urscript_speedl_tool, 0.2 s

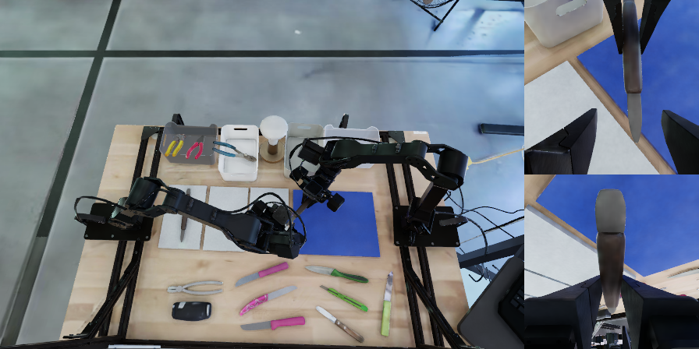R 142 941 341, -37 84 -41, 74 0 -67, 19. L 72 907 276, 48 70 53, 74 0 -67, 44. Camera 1024, 0 90 43, 100 0 0

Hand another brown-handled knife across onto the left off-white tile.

speedl(in_tool([-0.012, 0.001, 0.016, 0.00, -0.01, 0.02]), a=5) # right
rq_move(255) # right
speedl(in_tool([0.008, 0.013, 0.013, -0.01, -0.01, 0.01]), a=5) # left
rq_move(114) # left
